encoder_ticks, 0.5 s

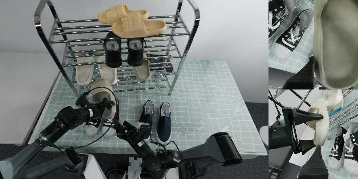R joints 100 80 -46 80 -59 -9, 141 66 264, 74 65 -18, 31 -57 -76, 61. L joints -40 49 -57 7 56 -84, 203 144 276, 55 -39 -74, 39 -66 64, 85. Camera -113 10 907, 57 1 -82, 5 -100 3
3188,2963,1528,2953,1377,1950,61,1597,2605,1397,2124,2683,1096,85

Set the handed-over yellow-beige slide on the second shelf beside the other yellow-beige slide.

3187,2964,1531,2952,1384,1946,60,1489,2620,1420,2245,2676,916,74
